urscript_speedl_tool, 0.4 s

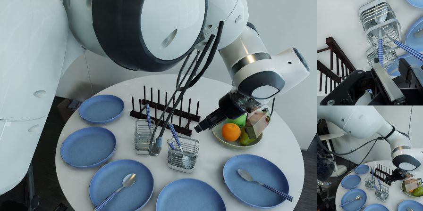R 141 516 573, -53 81 23, -63 -21 -75, 36. Camera 710, 0 60 80, 100 0 0

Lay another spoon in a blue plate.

speedl(in_tool([-0.061, 0.014, 0.072, -0.04, -0.06, -0.02]), a=5)
rq_move(152)
